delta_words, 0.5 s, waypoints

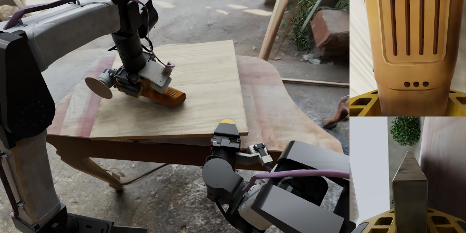R 93 500 243, 22 9 97, 6 99 -10, 17. L -139 480 371, -1 100 -3, -43 -3 -90, 51. Camera 568, -8 87 48, 100 9 0

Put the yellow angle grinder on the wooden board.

R left 21 down 38 near 44 tipaway 2 cw 5 tipleft 1 close 5 L right 65 down 5 away 16 tipaway 1 ccw 1 tipright 1 close 41
